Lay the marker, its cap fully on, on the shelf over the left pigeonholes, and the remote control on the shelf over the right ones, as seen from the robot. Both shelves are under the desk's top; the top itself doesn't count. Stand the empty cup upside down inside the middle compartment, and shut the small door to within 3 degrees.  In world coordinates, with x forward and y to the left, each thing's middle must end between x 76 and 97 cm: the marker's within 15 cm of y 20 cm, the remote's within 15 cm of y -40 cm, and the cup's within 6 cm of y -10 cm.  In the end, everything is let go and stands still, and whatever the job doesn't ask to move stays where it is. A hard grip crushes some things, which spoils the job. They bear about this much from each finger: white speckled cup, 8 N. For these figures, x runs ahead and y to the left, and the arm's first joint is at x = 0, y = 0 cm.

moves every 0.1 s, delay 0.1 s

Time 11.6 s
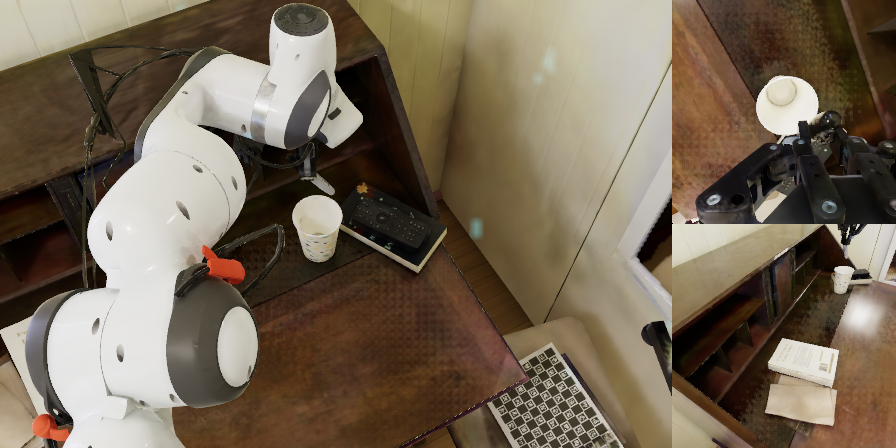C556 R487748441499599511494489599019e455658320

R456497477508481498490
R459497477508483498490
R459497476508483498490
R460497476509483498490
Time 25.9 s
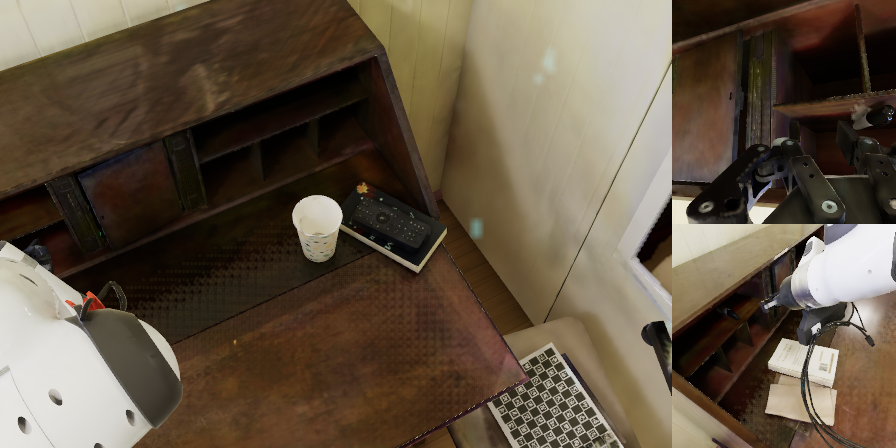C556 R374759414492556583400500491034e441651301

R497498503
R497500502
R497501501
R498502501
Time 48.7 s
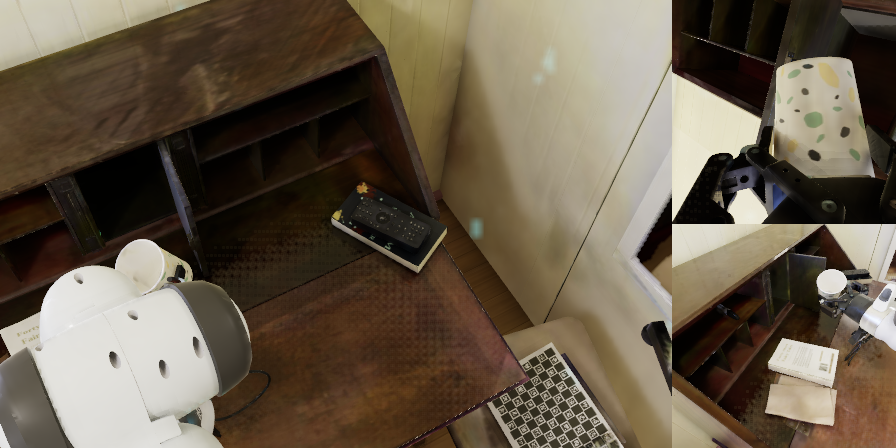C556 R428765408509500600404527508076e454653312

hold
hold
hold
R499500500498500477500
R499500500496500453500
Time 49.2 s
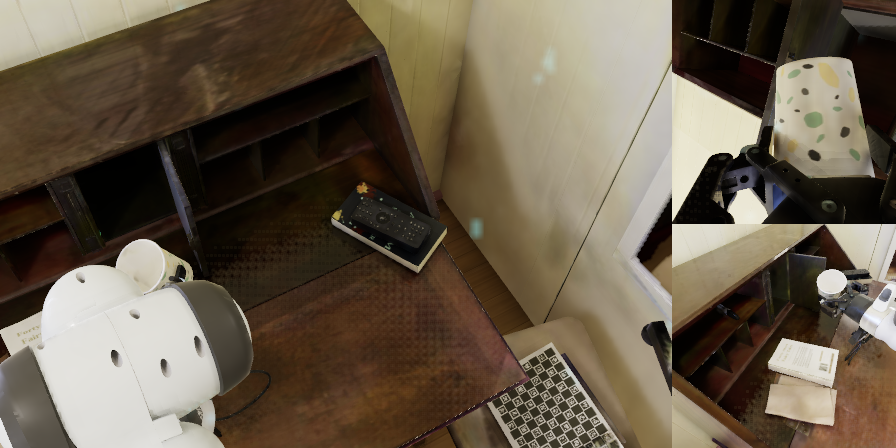C556 R428765408509500600405530508076e454653313

R499500500495500435500
R499500500494499427500
R499500499494499423500
R498500499493500421500
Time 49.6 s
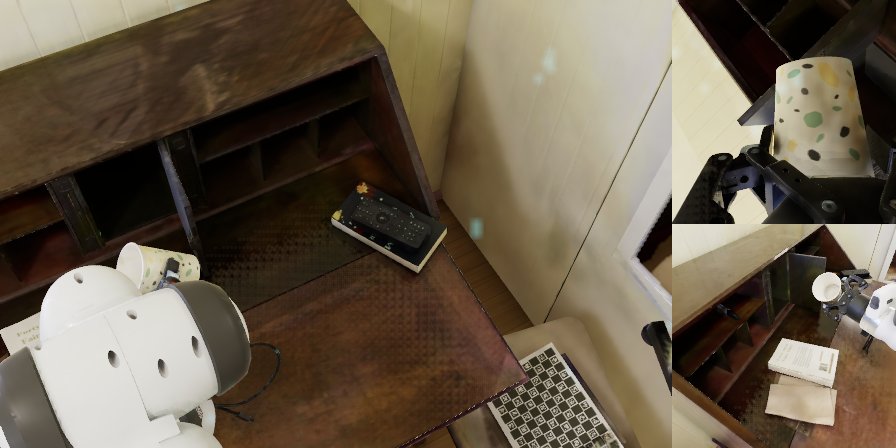C556 R428765408509499600439579506076e454653313

R498500499493500420500
R498500499493500420500
R499500500493501419500
R499500500492501418500
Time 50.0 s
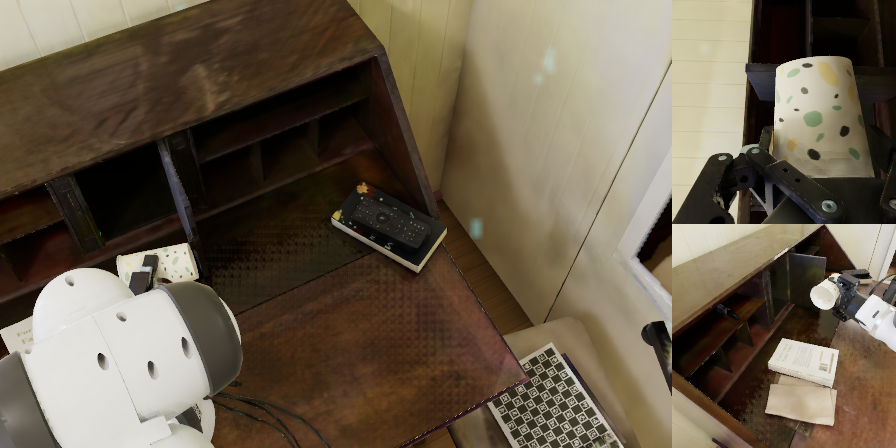C556 R428765408508498600514599501076e452653312

R499501500492501418500
R499501499492502418500
R500502499492502417500
R500502499491502417500
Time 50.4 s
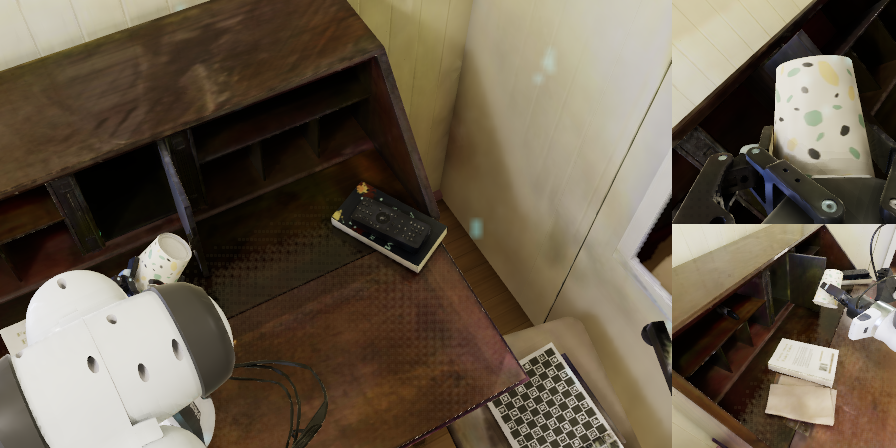C556 R428765408507498600581559496076e450653312

R501514499493503440500
R501524500494503463500e481511509
R501531500496503482500
R501526500497503493500
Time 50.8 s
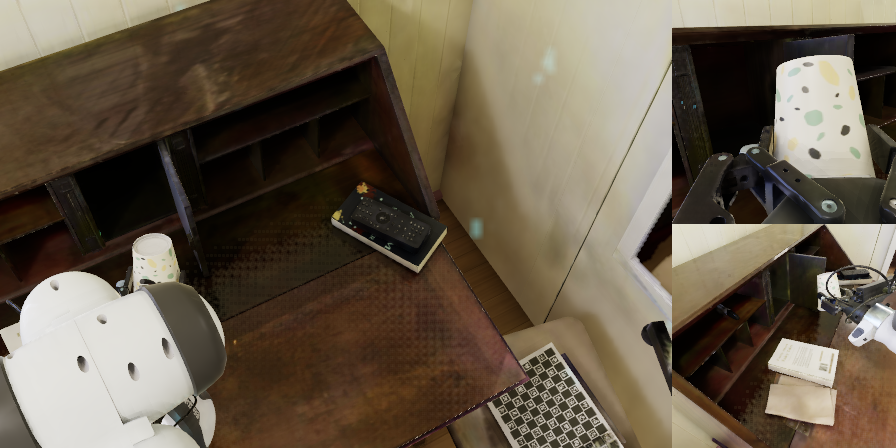C556 R428768408506499600600505494076e448654313

R501522501499503497500
R502517501
R503515501
R503513501
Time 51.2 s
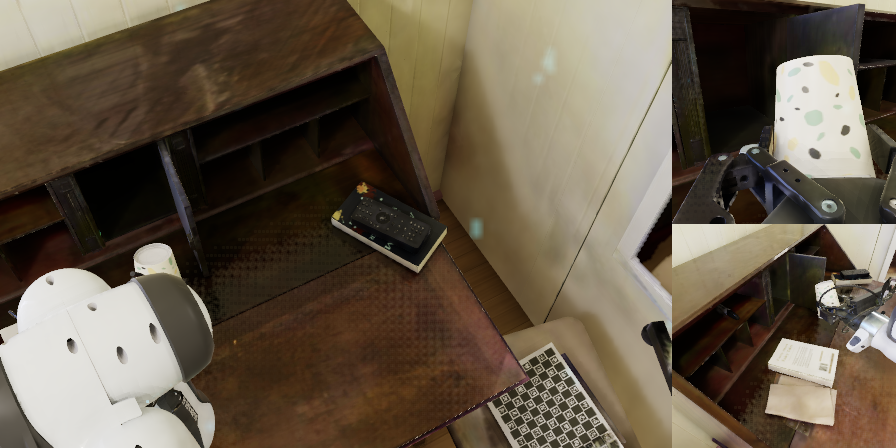C556 R427775408506501600600499494076e445659317

R503511500
R502510500
R502509500
R502509500501502502500
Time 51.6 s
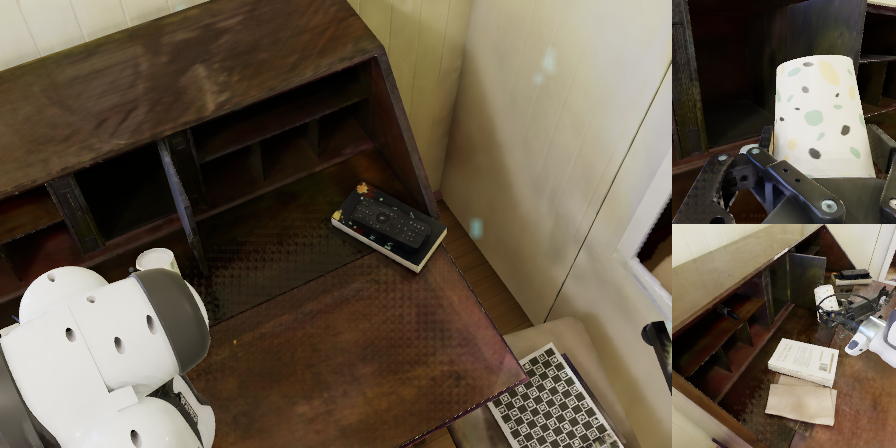C556 R427778408506501600600498494076e443661320

R503507500501502502500
R503504499501502503500
R502501499501502503500
R502499499501502503500
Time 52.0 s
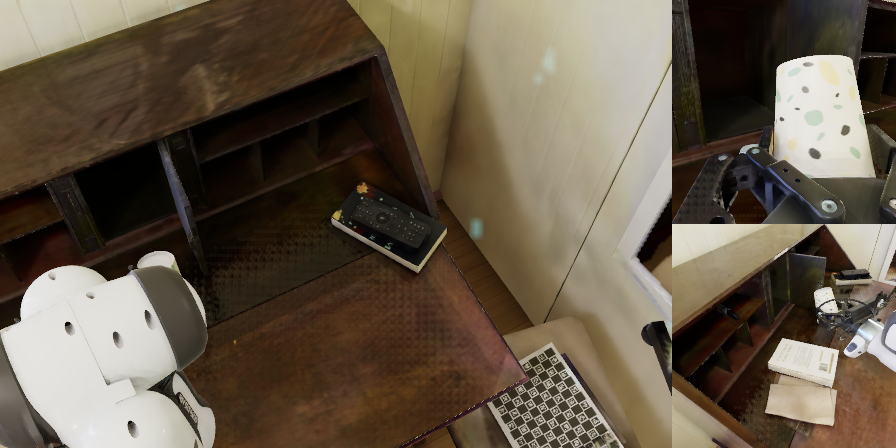C556 R427781409507501600600497493076e442664322

R502498499501502503500
R503498499501502503500
R502498498501502503500
R502499498
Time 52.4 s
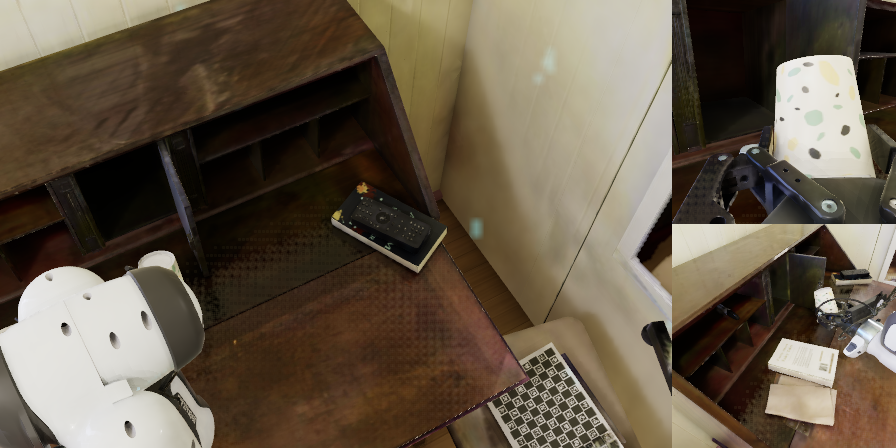C556 R428781409507500600600498493076e441664322

hold
hold
hold
hold
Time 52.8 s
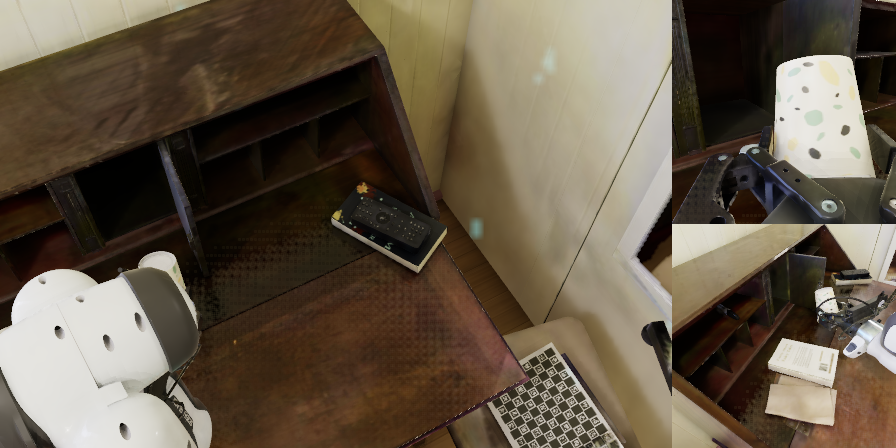C556 R428781408508500600600500492076e440664321

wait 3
R500508499494500500500
R500516498488500501500
R500522499488500501500
R501522502491500501500
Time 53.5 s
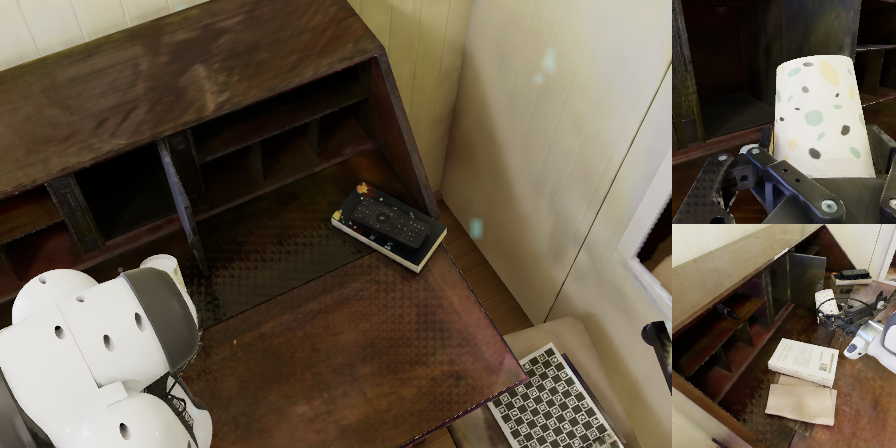C556 R428784407508504600600500492076e440664322

R501517501489500501500
R500517498485500501500
R500515496482500501500
R500512494480499501500
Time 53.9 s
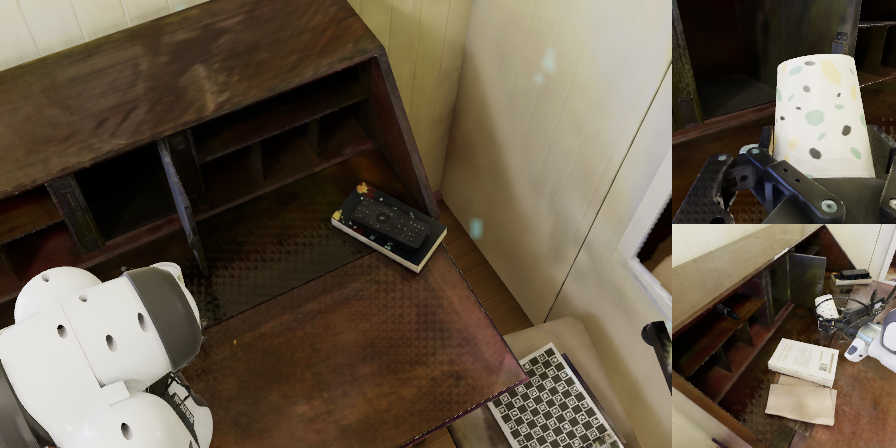C556 R428788407509512599600501491076e441663321

R500514492479499500500
R500515490480498499500
R500515490483498499500
R500516489484498498500
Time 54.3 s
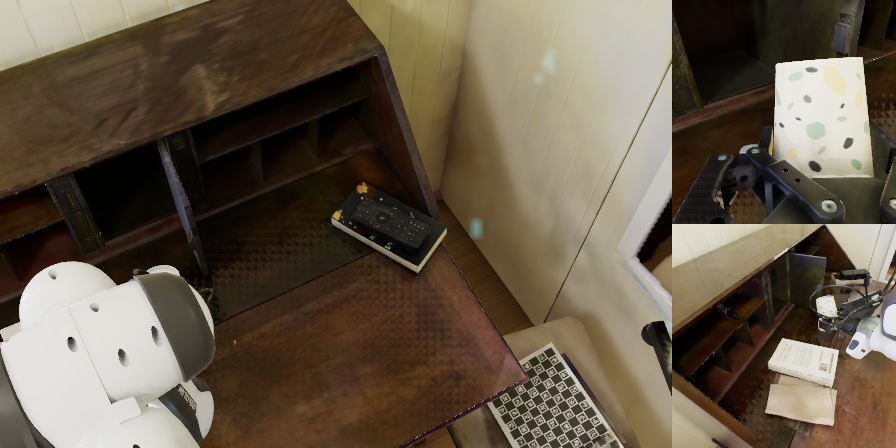C556 R427790406509527596599503490076e445658317

R501517490484498498500
R501516491484498498500
R502511495487499498500
R502506497491499498500
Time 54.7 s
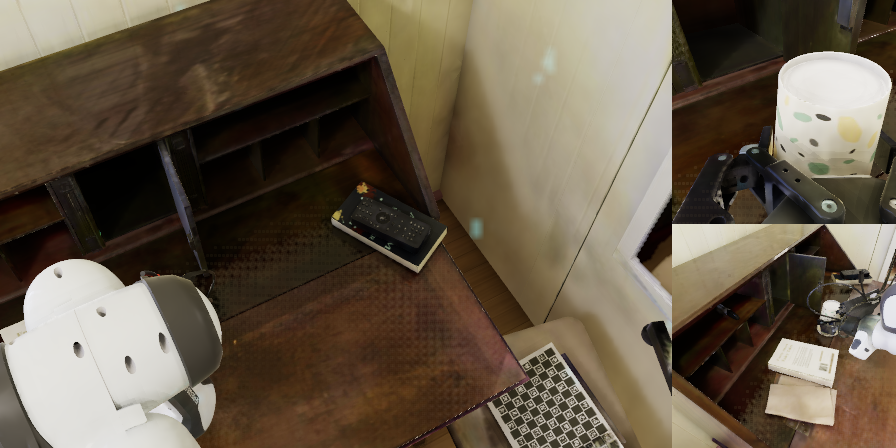C556 R427794404508538592600503491076e447657316

R502505497493499498500
R502505497494499498500
R502505497495499498500
R502505497495499497500
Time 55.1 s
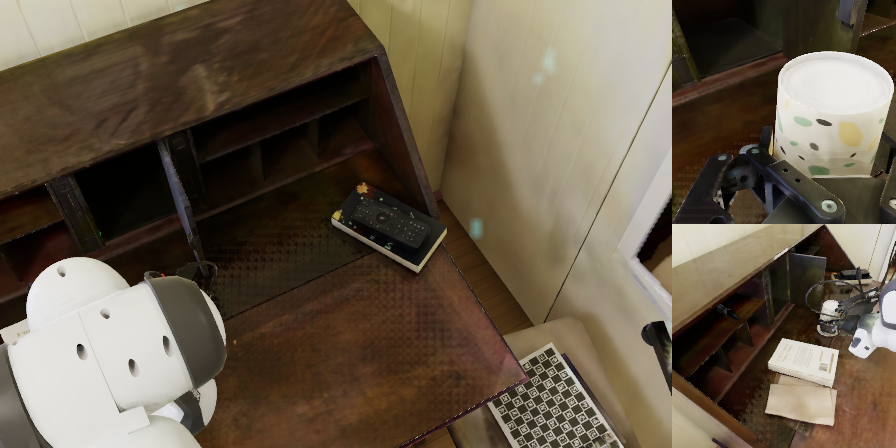C556 R427794404507540591600503491076e448656315

R502504497495499498500
R502504497496499498500
R502504497
R502503497
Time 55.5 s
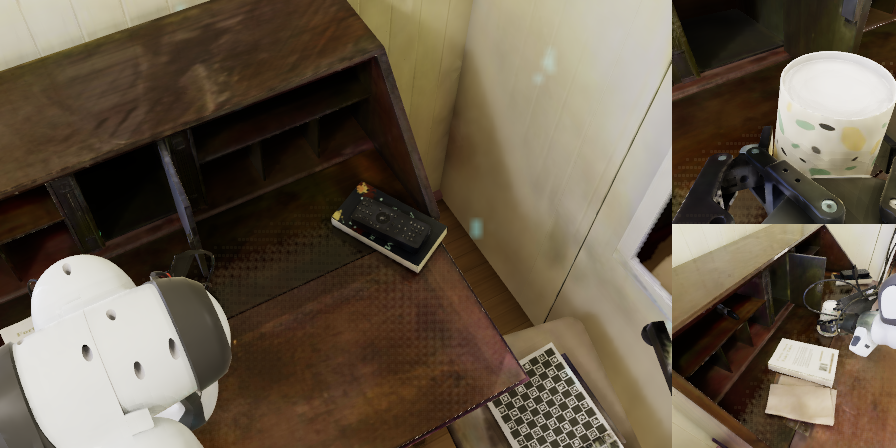C556 R427794404507543590600501492076e449655315

R502503497
R502503497
R502503497
R502503497
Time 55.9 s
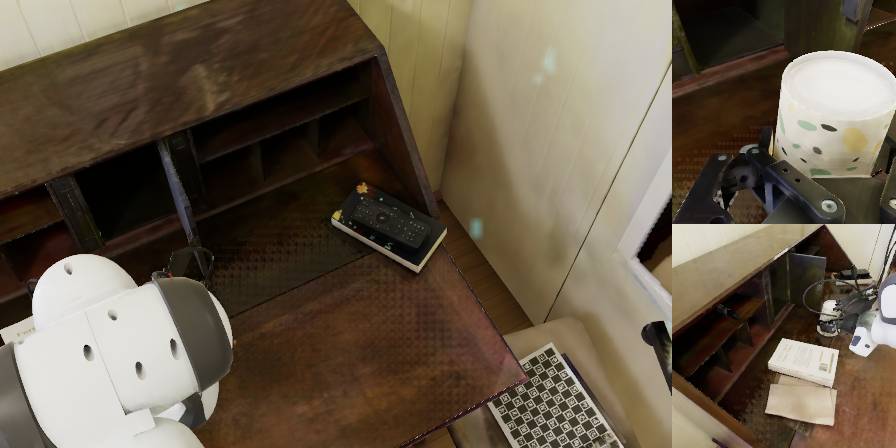C556 R427794403507544590600500492076e450655314

R502503497
R502502497
R502502497
R501502497
R501502497
R501502497
R501488499
R500475500
R494468512502498500500
R487461525505496501500
R479463540508493501500
R472469550510491501500
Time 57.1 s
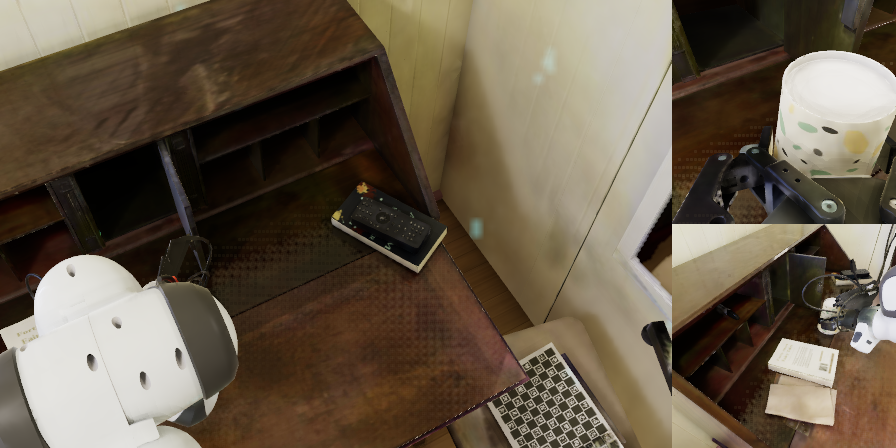C556 R427791404507546589600499493076e451654313

R468477555510489501500
R473484547509491501500
R474490549508491501500
R473492552508492501500
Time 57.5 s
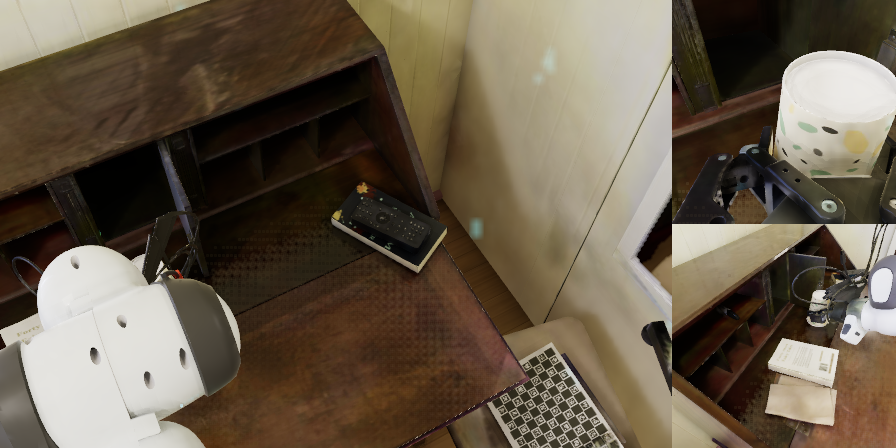C556 R422786414501541591600499499076e451654314

R472491554508492502500
R473492558507493502500
R474493560506494502500
R478492552505495502500
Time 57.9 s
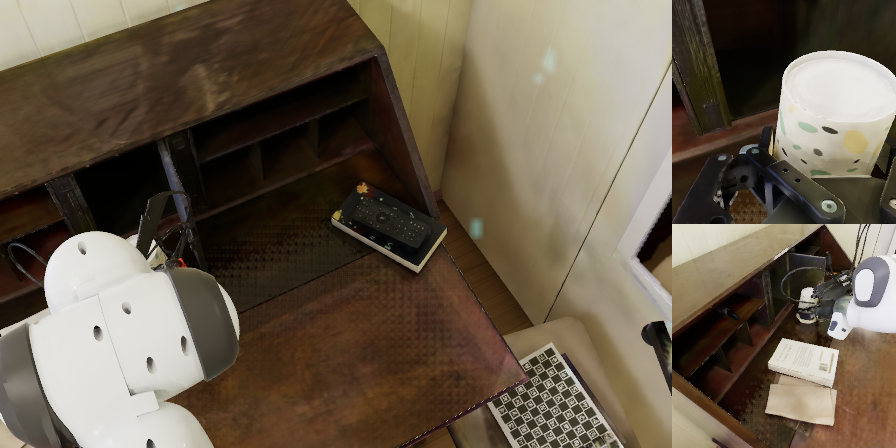C556 R417787426495537593600499505076e450659320

R480492553504496502500
R481492552504497501500
R482491548504497501500
R482494544504497501500
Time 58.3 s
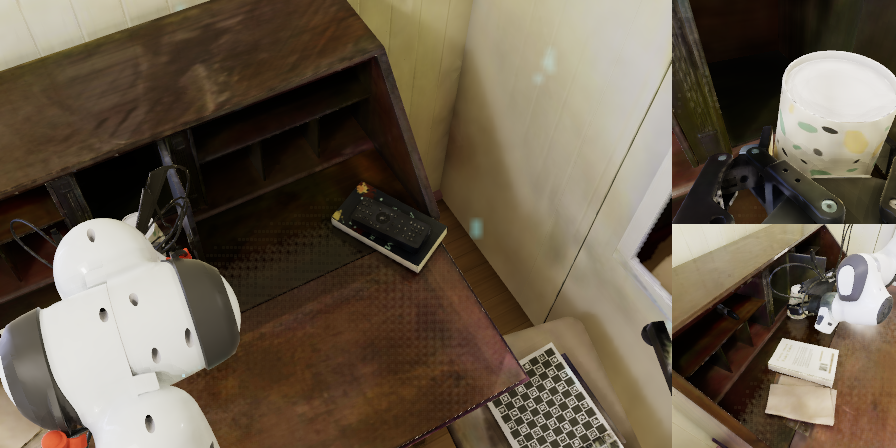C556 R414787438494536593600500506076e449664326

R483496539504497501500
R484497535504497501500e489518513
R486496530504497500500e489515510
R486497524504496500500
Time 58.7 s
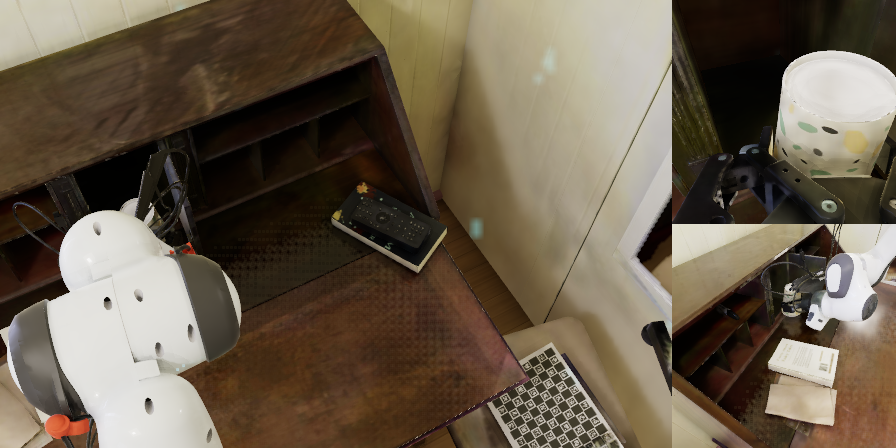C556 R413789445494536593600500506076e449668330

R485497518504496500500
R484498514504496500500
R484498512505496501500
R484498511505496501500
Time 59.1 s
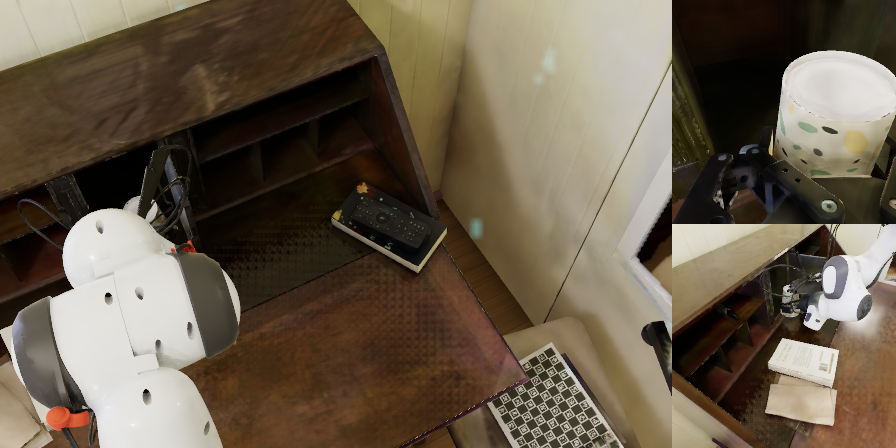C556 R414791448494537593600500506076e448671332

R485496512505497501500
R485494512505497501500
R485494512505497501500
R485494512505497501500
R485493512505497501500
R485493512505497501500
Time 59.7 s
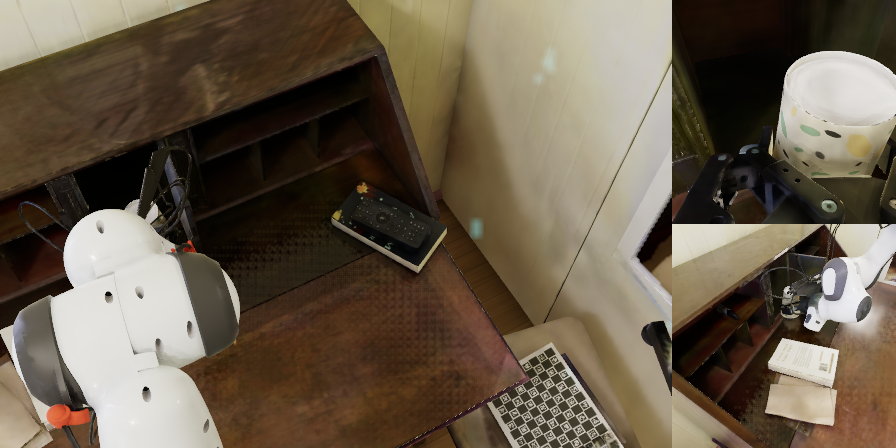C556 R414793448494537593600499507077e448672333

R485493511505497502500
R485493511505497502500
R485493511505497502500
R486494509505498502500
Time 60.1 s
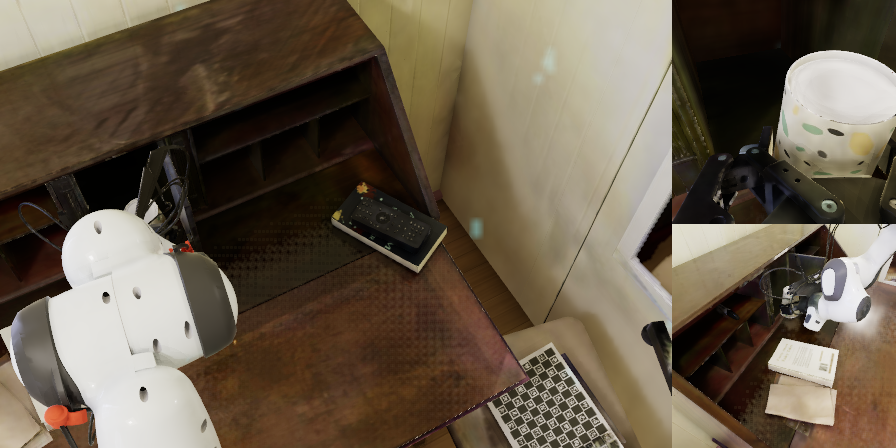C556 R413792449493536593600499508077e447672333

R493495505503500502500
R501496501
R505497499
R506497498
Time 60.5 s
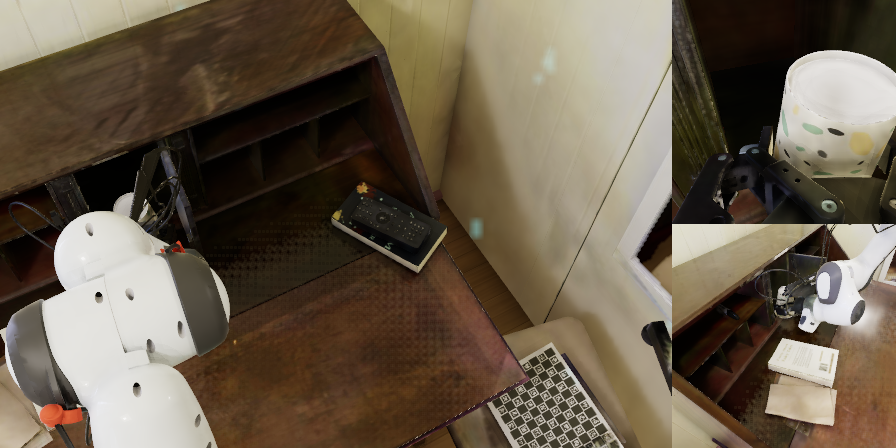C556 R409792451491533594600500510077e445674334

R505497498
R503497497
R502497497
R502497497
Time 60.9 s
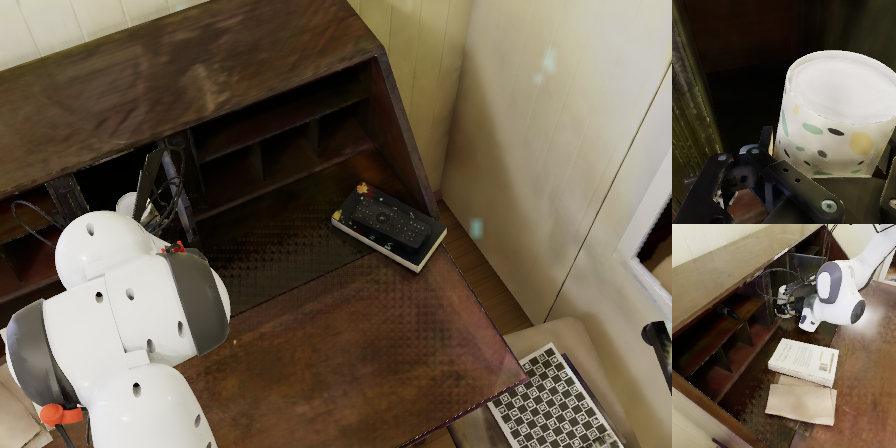C556 R409792451491533594600500509076e445674334

R502497497
R502497497
R502498497
R501498498
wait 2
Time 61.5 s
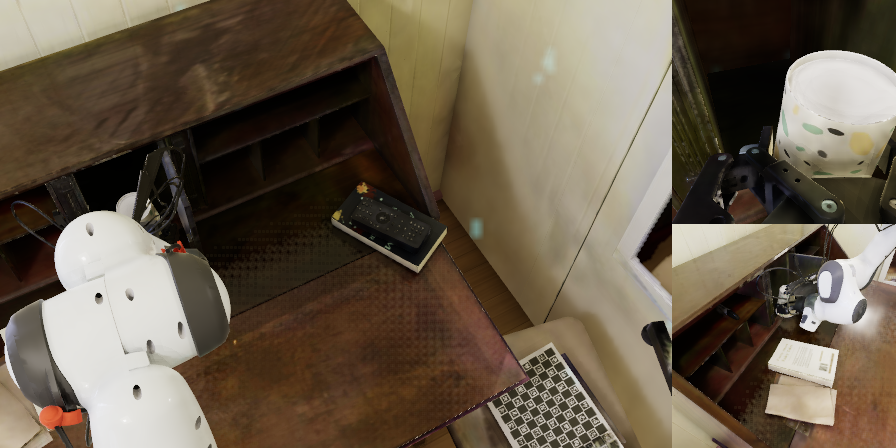C556 R410791451491533594600500509076e445673333

hold
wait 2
R500501500500500500507
R500501500500500500507
R500501500500500500506
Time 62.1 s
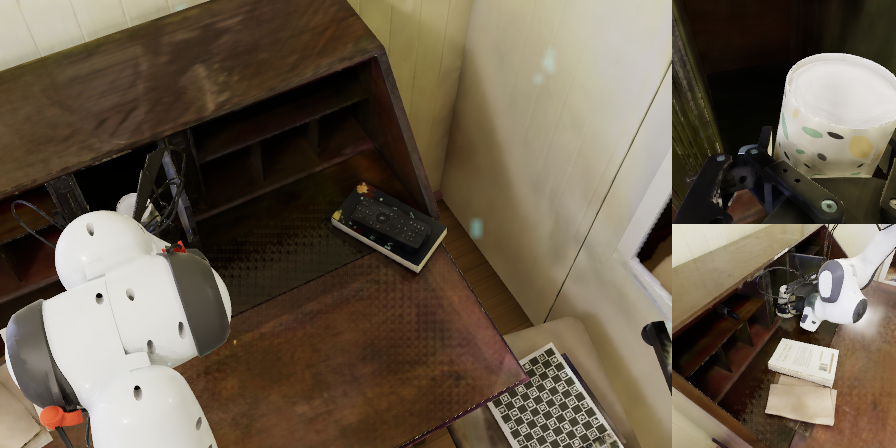C556 R410791450491533594600500509081e446673333

hold
hold
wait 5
R500504488
R500506476
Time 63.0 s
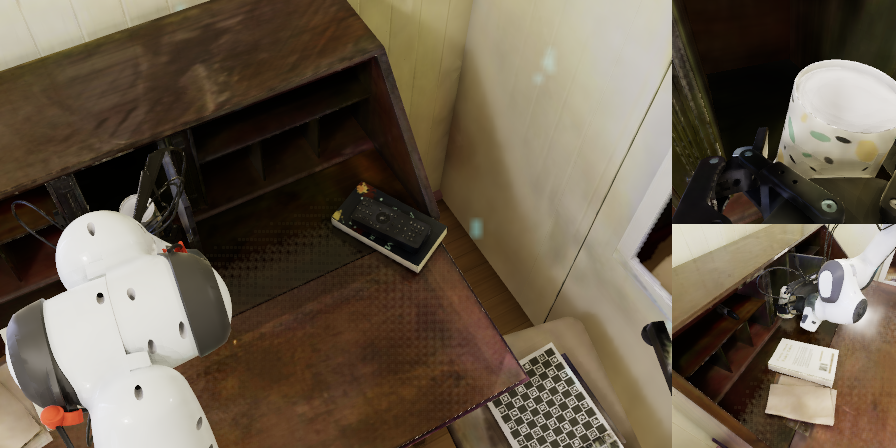C556 R410791450491533594600501509084e446673333

R500506477
R500503473
R500500474
R500498474499500501500
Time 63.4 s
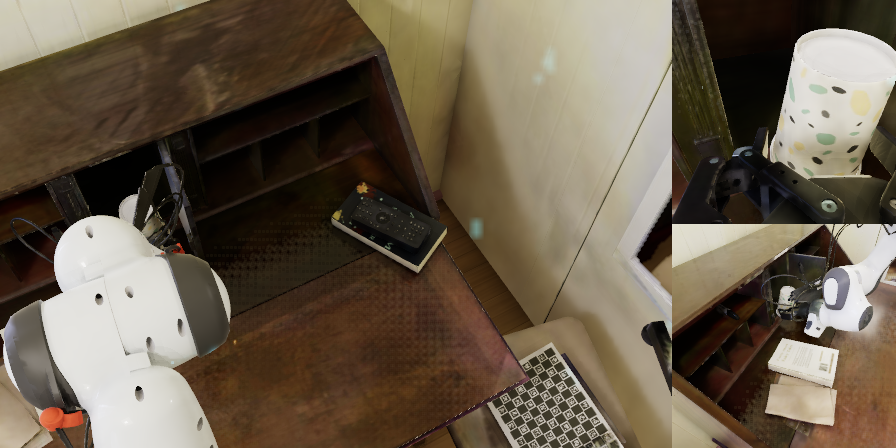C556 R410794444491533594600500509084e446672332

R500497480
R500496482
R499496485e491491488
R498497485e490492489
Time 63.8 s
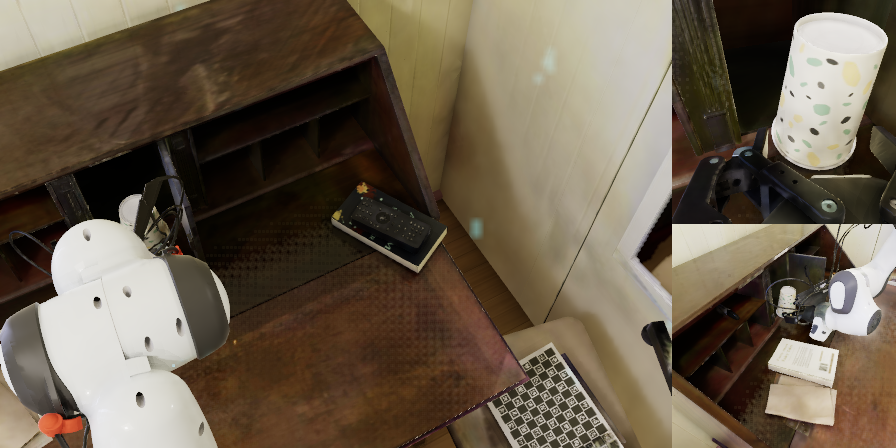C556 R410795439491534593600500510084e446671331

R498497486
R499496488
R501496489
R502496490
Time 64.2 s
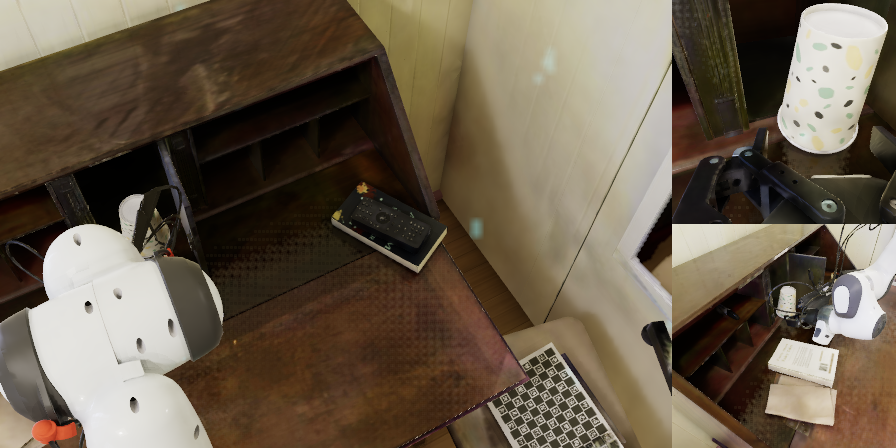C556 R409796435490534593599500511084e444670329

R502496492
R502495494
R501494497
R501494499
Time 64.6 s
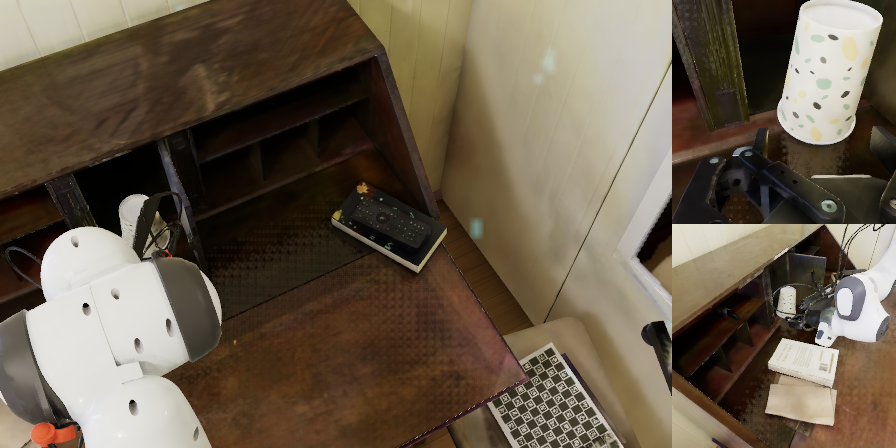C556 R410797432490534593599500511084e444669329

R501494499
R501495499
R500495499
R499497499
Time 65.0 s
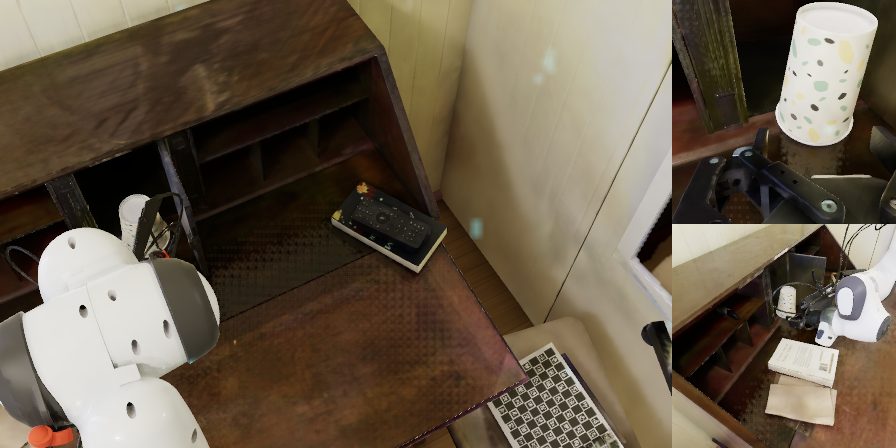C556 R410796432491534594600500510084e444668328

hold
hold
hold
hold
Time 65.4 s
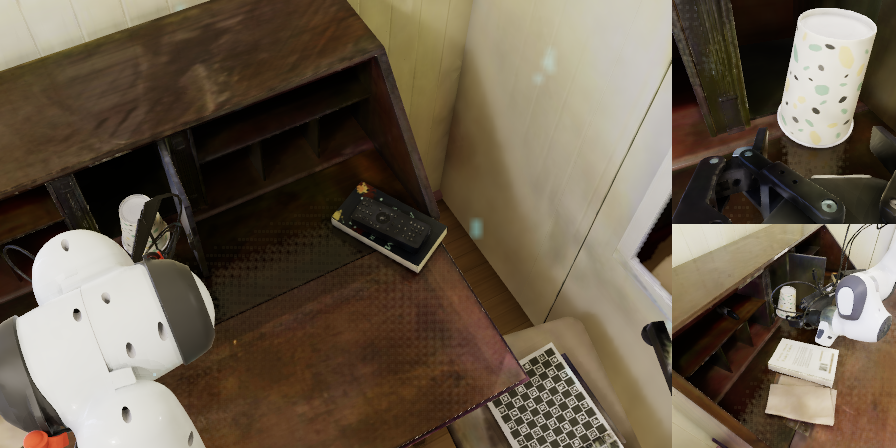C556 R410795432491534594600501509084e443668327

hold
hold
hold
R500501501499500499460
R500501501499500499460
